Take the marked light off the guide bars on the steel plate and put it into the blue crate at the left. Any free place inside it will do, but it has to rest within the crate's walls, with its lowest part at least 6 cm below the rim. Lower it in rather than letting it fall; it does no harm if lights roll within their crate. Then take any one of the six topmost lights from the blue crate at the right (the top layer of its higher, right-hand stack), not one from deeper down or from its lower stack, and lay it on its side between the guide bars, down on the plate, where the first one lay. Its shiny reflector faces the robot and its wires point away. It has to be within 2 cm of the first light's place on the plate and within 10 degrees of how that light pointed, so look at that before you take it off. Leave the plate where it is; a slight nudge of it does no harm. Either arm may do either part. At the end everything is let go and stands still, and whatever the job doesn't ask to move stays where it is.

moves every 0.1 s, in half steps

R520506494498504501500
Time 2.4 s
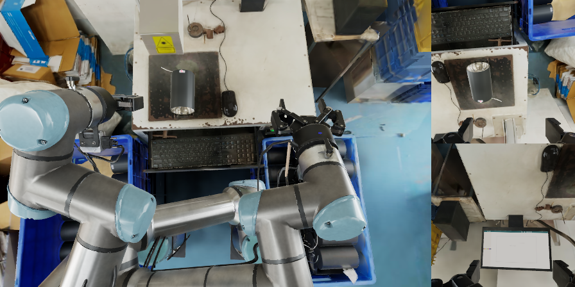C578 R553644309505552585400505502088 L442650313500589546400498504087

R573520478489516502500
R648542446476532505500
R729568399463550510500
R700558407467544511500
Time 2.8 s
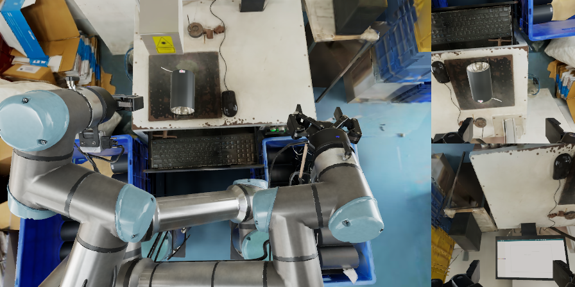C578 R568648303513559580401504513088 L442650313500589546400498504087

R742578353459556517500
R680560380468542513500
R713580318461552520500
R660562352470540516500
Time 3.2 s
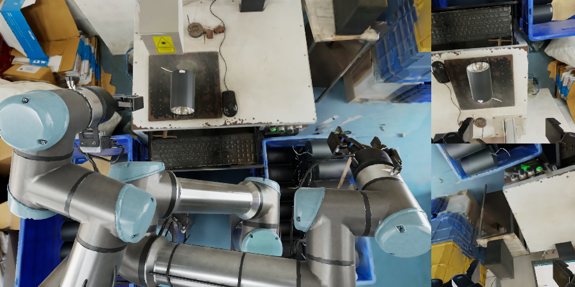C578 R593657287524571566406501533088 L442650313500589546400498504087

R682580286462552524500
R635562328471540520500
R643578266465548529500
R602560316474536523500
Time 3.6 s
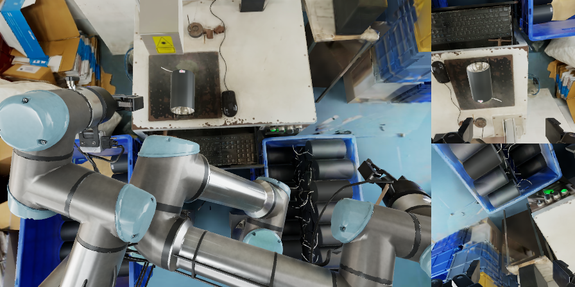C578 R612665265528582550413498550088 L442650313500589546400498504087

R600572267470542530500
R583578242469544534500
R560562288475536527500
R542558294477534528500
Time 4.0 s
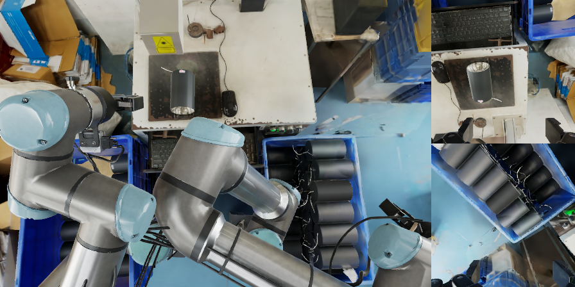C578 R623674237524590536424495564088 L442650313500589546400498504087

R523544339484526523500
R514530386490518516500
R507518428493510511500
R503510462497506505500
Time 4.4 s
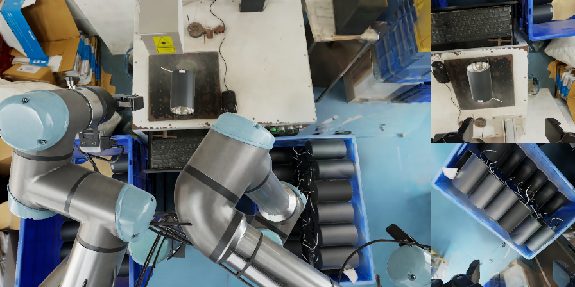C578 R625678222520594529430493571088 L442650313500589546400498504087

R503504480
R500502490
R501500496
hold
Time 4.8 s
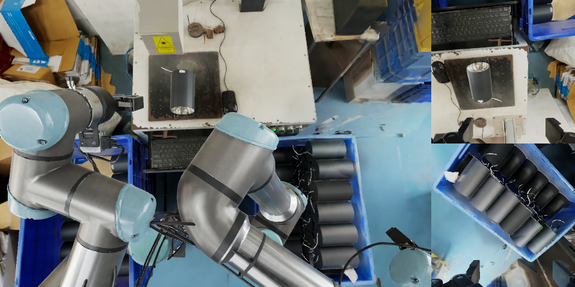C578 R625679220519594528431493572088 L442650313500589546400498504087

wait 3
R502500500
R508502500501496504500
R518508500502490509500
R531514499503484515500
R545524500505478522500
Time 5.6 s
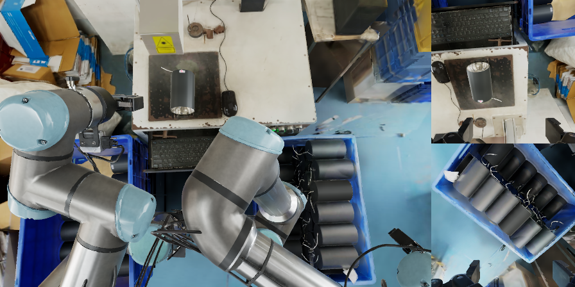C578 R627679220516594529429490570088 L442650313500589546400498504087

R559534502506472528500
R575548505506468534500
R588566510507462539500
R600588519506458543500
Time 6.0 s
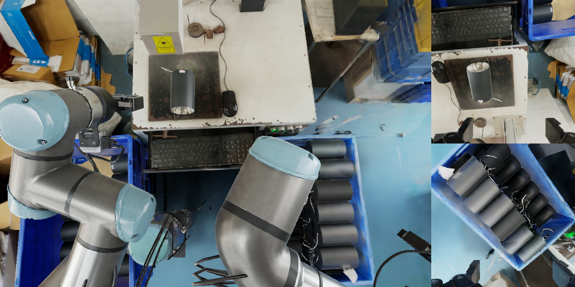C578 R636684220499594533423479560088 L442650313500589546400498504087

R608610529508452547500
R611636542507450551500
R612660555506446553500
R607684568504444554500
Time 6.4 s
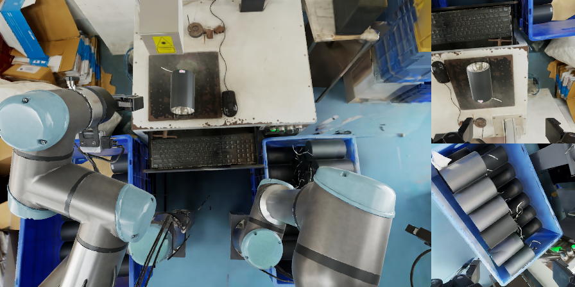C578 R649699224474591533418461543088 L442650313500589546400498504087

R598706580502442554500
R585724592502442554500
R558678575501456541500
R545686580501456541500
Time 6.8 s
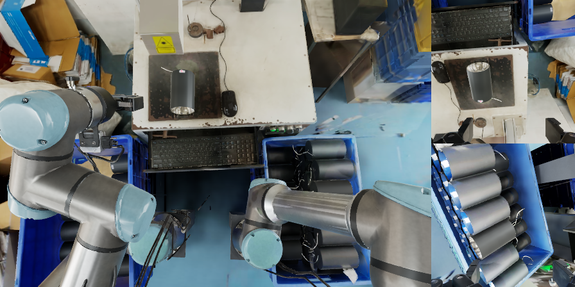C578 R659721233451583525420445525088 L442650313500589546400498504087

R529694585499456541500
R517710592498454543500
R504720596498454543500
R491716592499456541500
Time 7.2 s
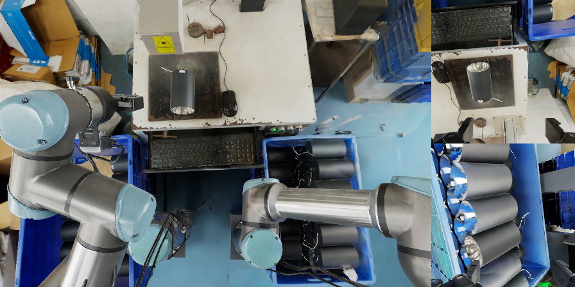C578 R663747244432572513429431510088 L442650313500589546400498504087

R480702584498460536500
R473678572499464533500
R472646559498472526500
R476606542499478520500
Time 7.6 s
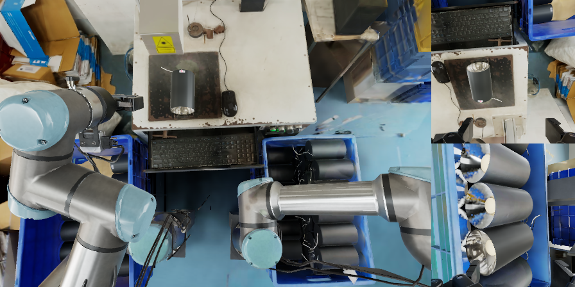C578 R661769253422562501438422501088 L442650313500589546400498504087

R481568526499486512500
R488538516500492508500
R492520508
R495510503
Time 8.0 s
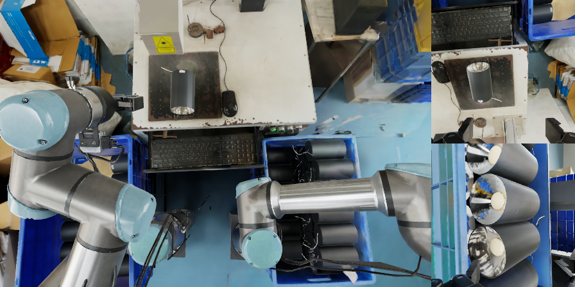C578 R659775256419559498441419498088 L442650313500589546400498504087

R498504501
hold
hold
L501502502
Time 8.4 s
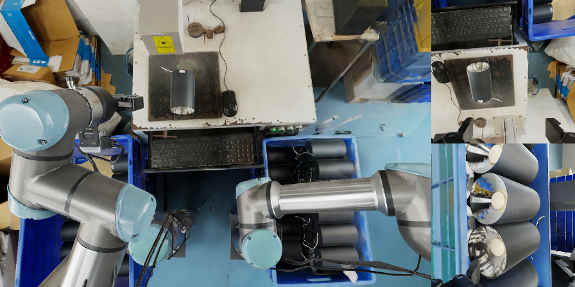C578 R659776256419558497442419498088 L442650313500589546400498504087

L506508512501504502500
L510516527503508505500
L519528543504514509500
L529542562507518512500
L537554579509524516500
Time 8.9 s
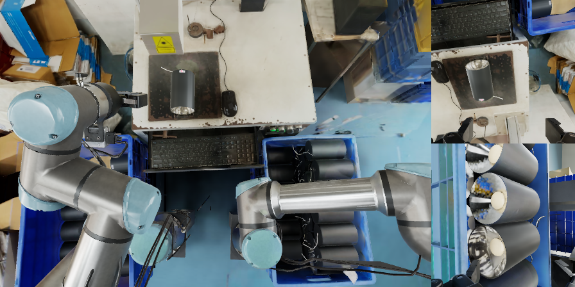C578 R659776256419558497442419498088 L444653317500588548401495509087

L545568591512528519500
L552582601513534524500
L559594606514538528500
L565606608516540530500
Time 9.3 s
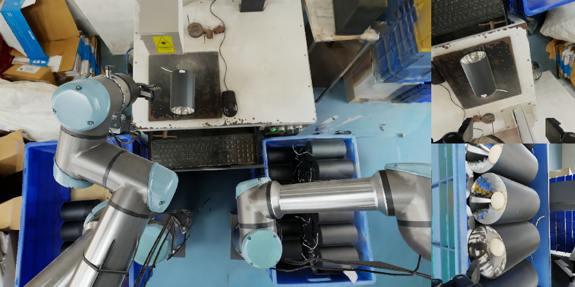C578 R659776256419558497442419498088 L450662329499585552403485521087

L570616605517544533500
L573624599518546535500
L575632591520548538500
L574636579521550540500
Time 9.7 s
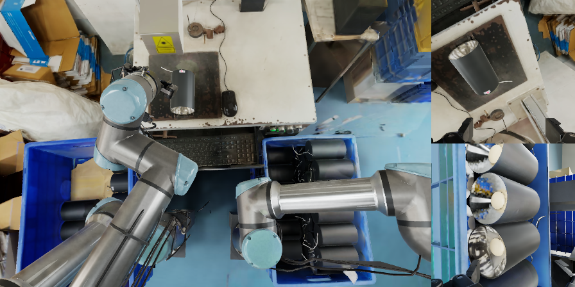C578 R659776256419558497442419498088 L458676341497581559412470537087

L573640566521550542500
L568640551523550544500
L561636537523548544500
L555632521523548544500
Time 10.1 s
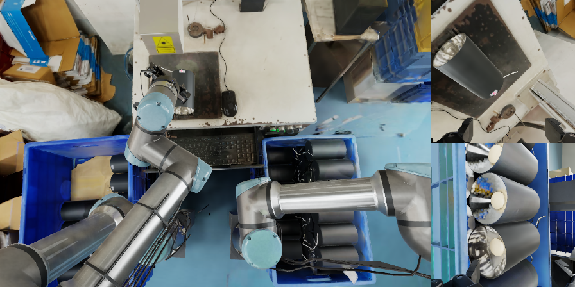C578 R659775256419558497442419498088 L467693349497574567429451550087

L546624507523546544500
L536616494522546546500
L527606482522544546500
L517594471523542544500
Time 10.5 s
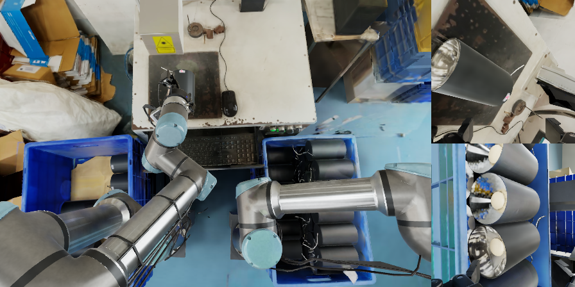C578 R659775256419558497442419498088 L472707349497567574450435557087

L509582463521540544500
L502570457521536542500
L494558455520534539500
L488546454518530537500
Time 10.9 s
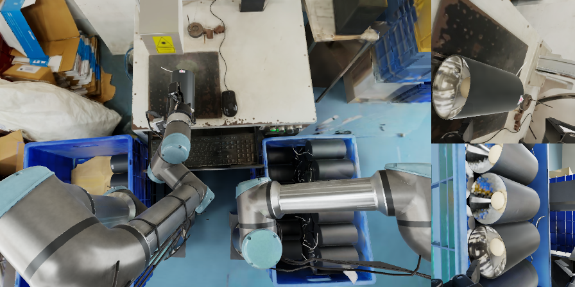C578 R659775256419558497442419498088 L472716344498560580471423557087

L484534453518528535500
L482524455515524532500
L481516459514522530500
L480510462513518526500
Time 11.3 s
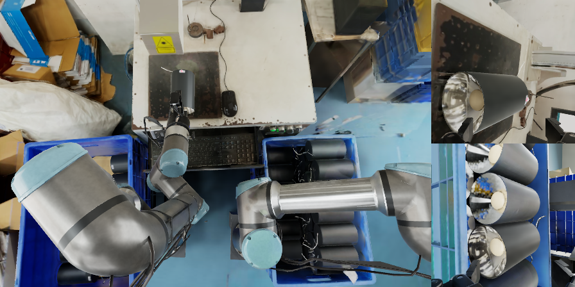C578 R659775256419558497442419498088 L471720339499554584488416553087

L483506469511516523500
L485502476508512518500
L490500483505508514500
L493500488504506507500
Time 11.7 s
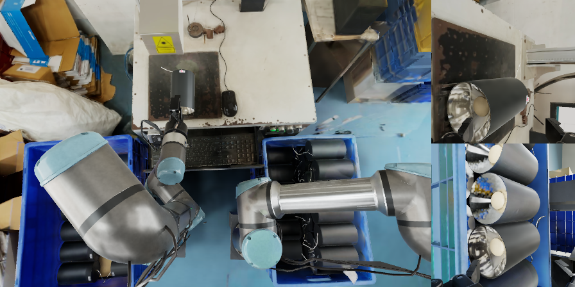C578 R659775256419558497442419498088 L469720336499551586498414551087

L496500493
L497500495
L499500498
hold
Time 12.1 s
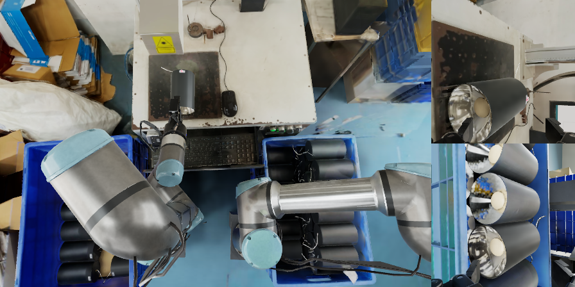C578 R659775256419558497442419498088 L468720335500550587499413550087

hold
hold
hold
L503510515
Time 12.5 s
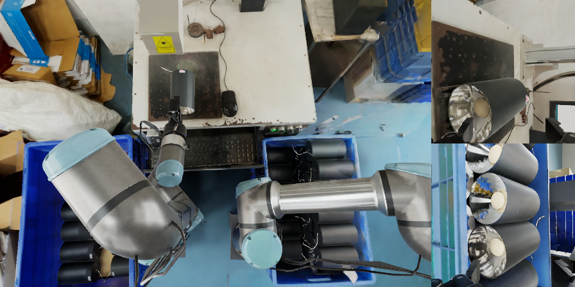C578 R659775256419558497442419498088 L468720335500550587500413550087

L506534543
L505560573
L504568579
L500558564
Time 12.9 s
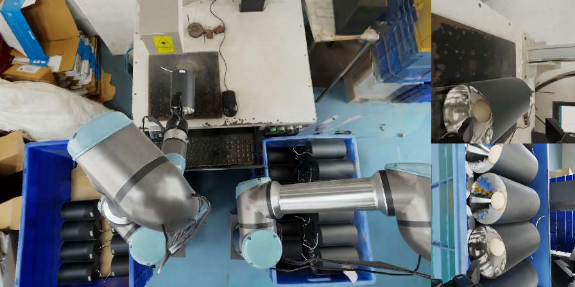C578 R659775256419558497442419498088 L469725342500550587500413550087

L498540543
L498522524
L499512512
L499506506
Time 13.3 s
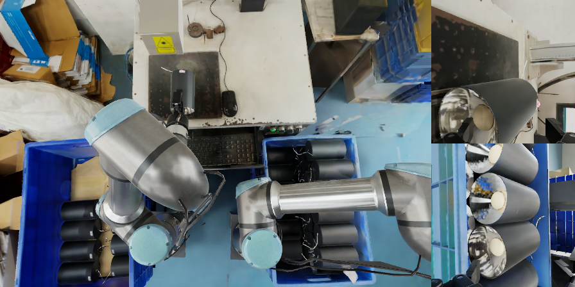C578 R659775256419558497442419498088 L469729345500550587500413550087

L499502504
hold
hold
R500500500500500500460 L500498500500500500460
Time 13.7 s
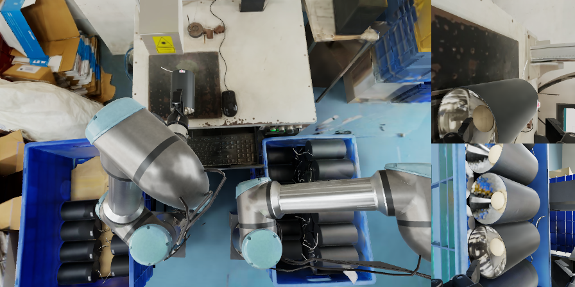C578 R659775256419558497442419498088 L469729346500550587500413550087

R500500500500500500460 L500500498500500500460
R500500500500500500460 L500500498500500502460
hold
R500500500500500500470 L500498498500500500460
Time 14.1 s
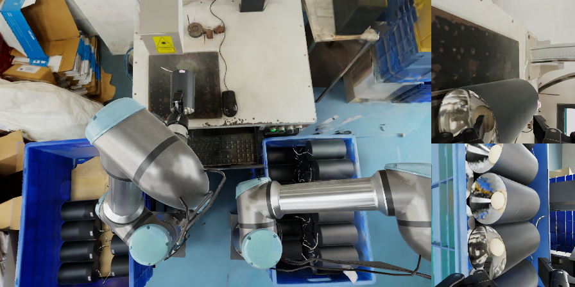C578 R659775256419558497442419498059 L469730346500550587500413550062

R500500500500500500485 L500498500500500500460
R500500500500500500495 L500498500500500500460
R500500500500500500495 L500500500500500500460
L500500500500500500461
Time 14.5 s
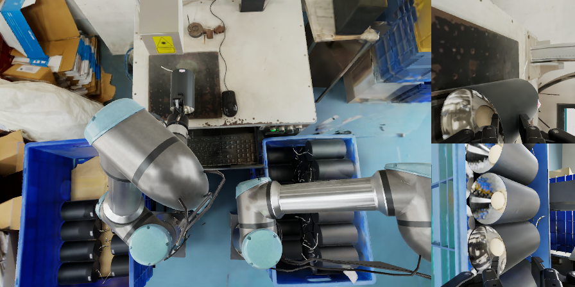C578 R659775256419558497442419498043 L469729346500550587500413550028

L500500500500500500472
L500500500500500500471
L500500500500500500471
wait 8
L500496502
L501492504
L501488506
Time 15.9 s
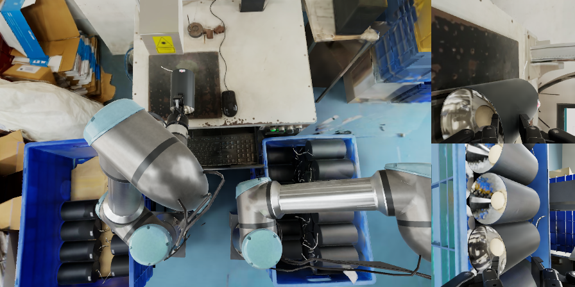C578 R659775256419558497442419498043 L469729346500550587500413550028

L500484508
L500482510502500499490
L500480510
L500476510
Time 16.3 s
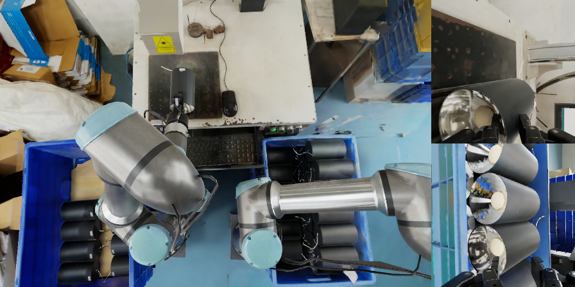C578 R659775256419558497442419498043 L469727347500550587500413550027

L500472510
L494452507498498500490
L491436504494498501490
L467412499482492500490
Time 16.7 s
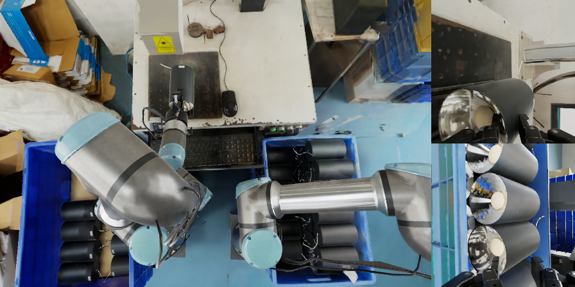C578 R659775256419558497442419498043 L469722348500550586500414550027

L445394491471488499490
L429388488466484498490
L420386483462484497490
L428402483466484498490
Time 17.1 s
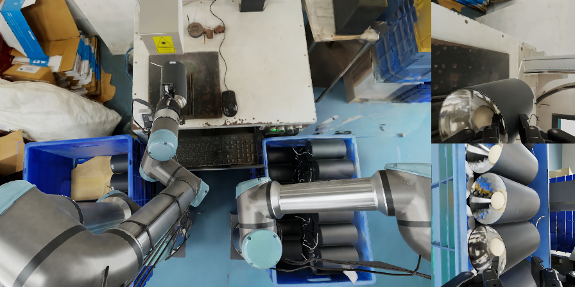C578 R659775256419558497442419498043 L462710347495561579496421561026

L436416485470486497490
L456442488480490497490
L471462493488494499490
L484478496494498499490
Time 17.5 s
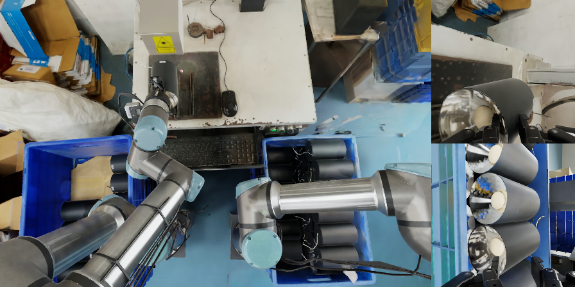C578 R659775256419558497442419498043 L456703345493569572493427568026

L492488498
L496494499
L498496501
hold
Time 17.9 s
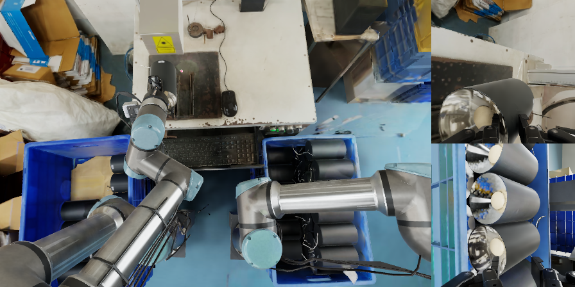C578 R659775256419558497442419498043 L455701345493569572493428569026

hold
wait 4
L494504501498498500490
L477506503494492501490
L446512504488484499490
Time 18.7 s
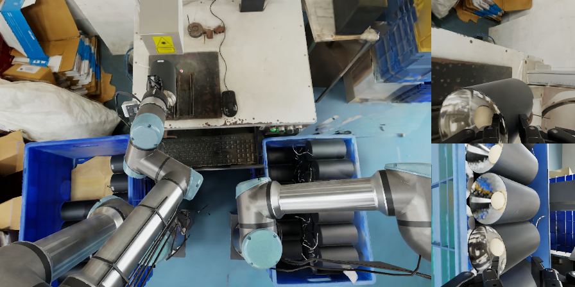C578 R659775256419558497442419498043 L454701346492570571492428569026

L408520505481474495490
L368526502473464494490
L331532495466454488490
L295536481459444484490
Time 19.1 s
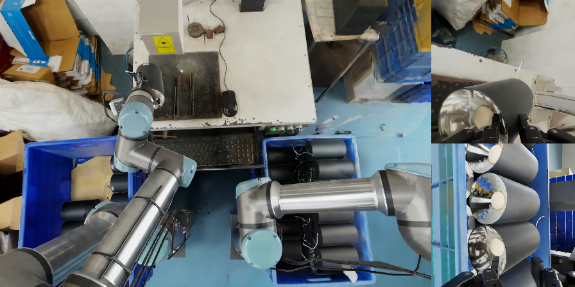C578 R659775256419558497442419498043 L440704346485577562481436574026

L265538459454434477490
L241538431451424472490
L295528438462440477490
L286524413462434471490
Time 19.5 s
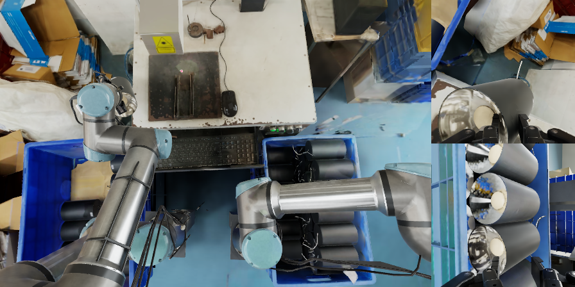C578 R659775256419558497442419498043 L412708341478588541454453576026

L282518385461428464490
L265514353459418457490
L316510375467432464490
L317504350468426460490
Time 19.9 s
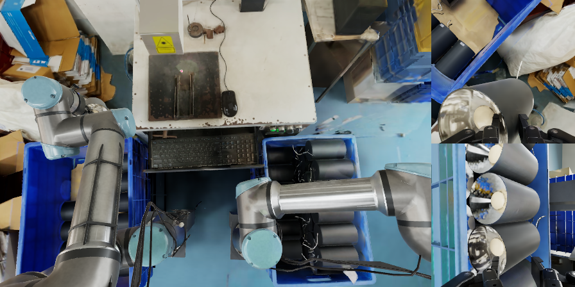C578 R659775256419558497442419498043 L386710327483596521428473564026

L326496330471422456490
L325488301471414450490
L366488337479432460490
L378482326481428457490
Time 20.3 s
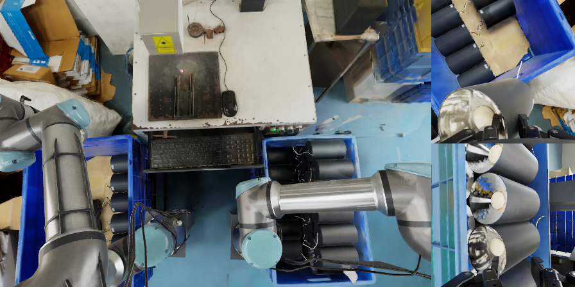C578 R659775256419558497442419498043 L366710306496600506408494539026

L393476323483428457490
L404470315486426456490
L415468318488426456490
L432466334491434459490
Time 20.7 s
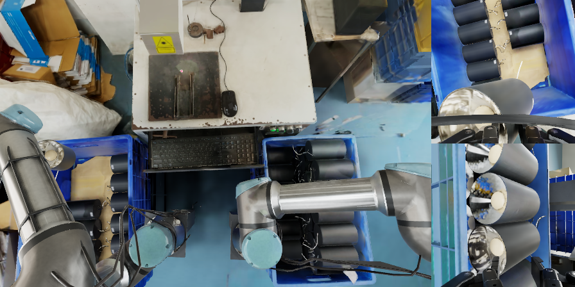C578 R659775256419558497442419498043 L353706285513599501401513510026

L448470361494444466490
L466476398496458474490
L481484434498474483490
L491490461498484489490
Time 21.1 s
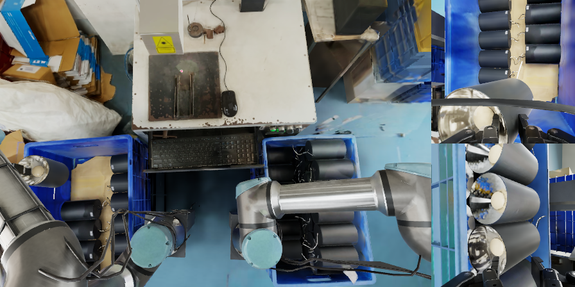C578 R659775256419558497442419498043 L348704272524597503403524492026

L497496479499492494490
L500498490
L501500494
hold
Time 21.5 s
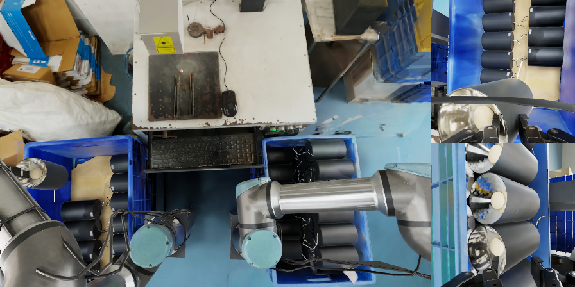C578 R659775256419558497442419498043 L348703270526597503404526489026

hold
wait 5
L495510505
L483538512
L467580525
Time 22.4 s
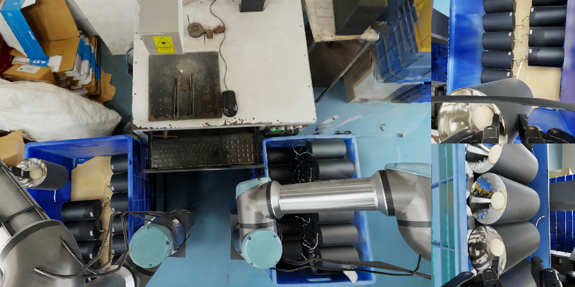C578 R659775256419558497442419498043 L347705270526596503404526488026

L451634536
L441688542
L436738545
L451696534
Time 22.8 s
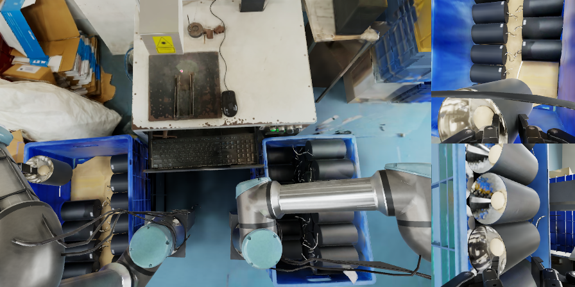C578 R659775256419558497442419498043 L341721274526596503404526488026

L457724527
L467748519
L477702511
L487728503
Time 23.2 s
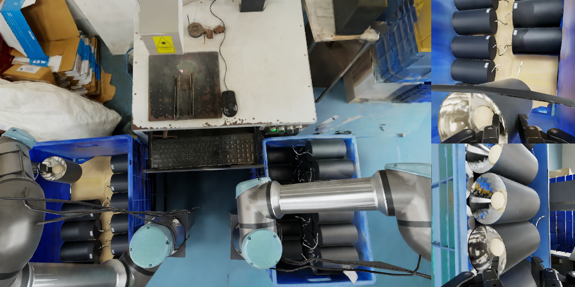C578 R659775256419558497442419498043 L336751278526596503404526488026

L501742494
L514760483
L516706483
L526698475
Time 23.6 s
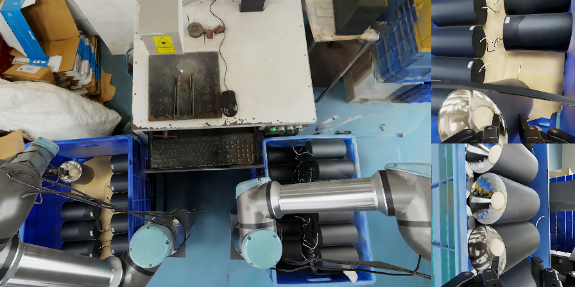C578 R659775256419558497442419498043 L336779277526596503404526488026

L531678472
L534660471
L529628474
L521586480
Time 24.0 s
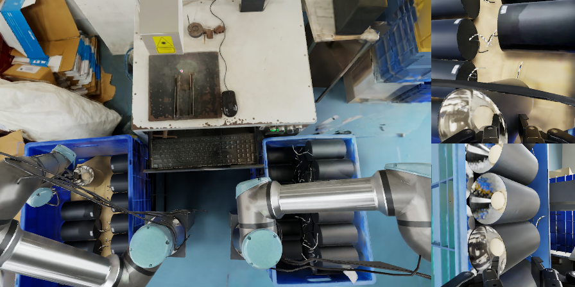C578 R659775256419558497442419498043 L339797275526596503404526488026

L513550487
L508526492
L505512495
L503506497
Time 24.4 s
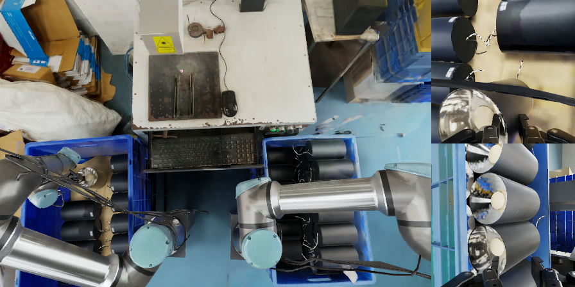C578 R659775256419558497442419498043 L341803274526596503404526488026

L501504496
hold
hold
hold
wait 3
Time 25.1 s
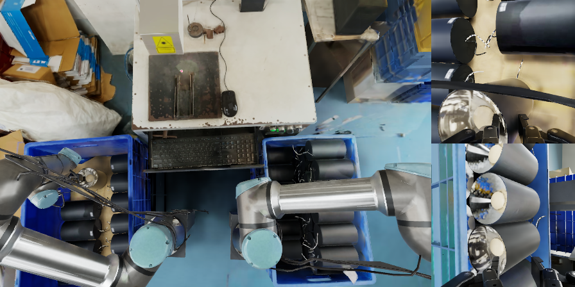C578 R659775256419558497442419498043 L341803273526596503404526488026

L500500500500502500518
L500500500500502500518
L500500500500502500518
L500498502500500500518
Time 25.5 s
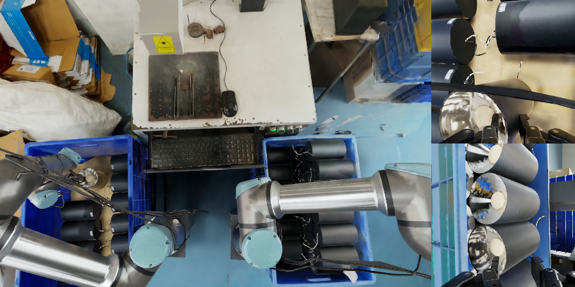C578 R659775256419558497442419498043 L341803273526596503404526489035

L500498502500500500515
hold
hold
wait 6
L494476499
